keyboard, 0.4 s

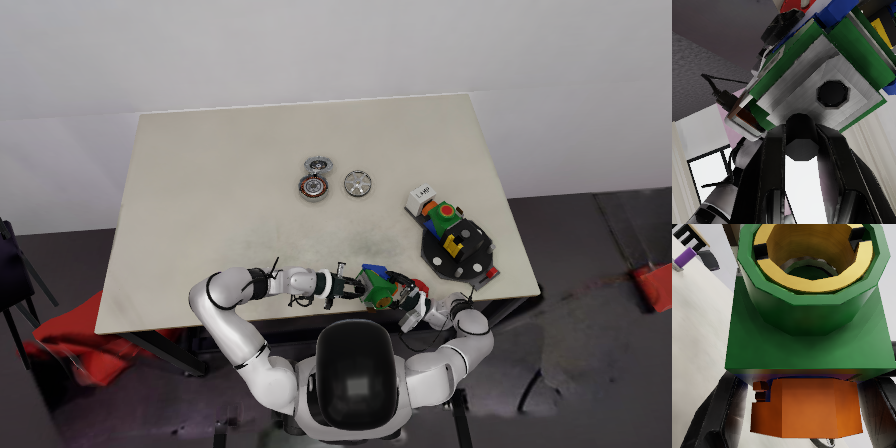R 118 939 364, -87 -31 39, 47 -77 43, 64. L 57 878 325, 83 55 7, 15 -35 92, 16. Camera 1049, 0 87 50, 100 0 0

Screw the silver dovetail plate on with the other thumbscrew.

R> a1 x15 L> d3 r1 s2 l1 x4
